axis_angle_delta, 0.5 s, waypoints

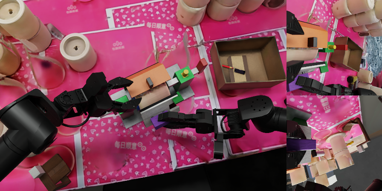R 315 -68 174, 30 92 -23, 41 9 91, 24. L 417 9 270, 17 -76 -63, -97 -23 1, 57. Camera 213 28 1021, 24 -6 -97, -25 -97 0

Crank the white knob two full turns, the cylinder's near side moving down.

right position: 0.0 0.0 0.0; rotation: 0.44 0.90 0.01 0.5; gripper: 0.0
left position: -1.0 7.0 -3.7; rotation: 0.87 0.48 0.12 4.8; gripper: 4.7
